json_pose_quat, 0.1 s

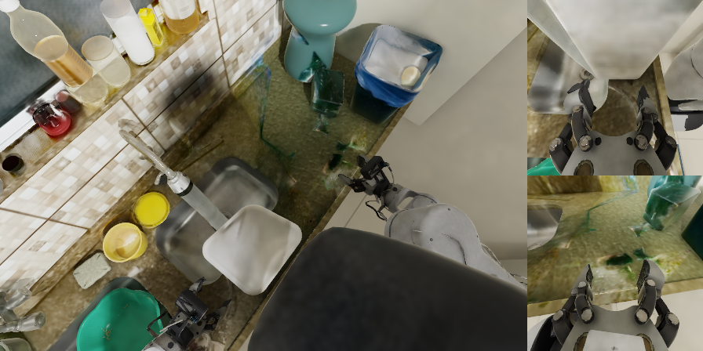R 183 -428 59, 93 -16 -32, -15 -99 3, 83. L 277 118 95, 3 -88 -47, -100 -3 -1, 76. Camera 209 -5 869, 21 -26 -94, -79 -61 0
{"right": {"position": [0.183, -0.428, 0.059], "rotation": [0.058, 0.812, -0.053, 0.579], "gripper": 0.083}, "left": {"position": [0.277, 0.118, 0.095], "rotation": [0.354, 0.616, -0.599, 0.371], "gripper": 0.076}}

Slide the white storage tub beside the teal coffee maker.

{"right": {"position": [0.150, -0.408, 0.059], "rotation": [0.051, 0.809, -0.064, 0.583], "gripper": 0.085}, "left": {"position": [0.271, 0.100, 0.077], "rotation": [0.362, 0.608, -0.604, 0.367]}}
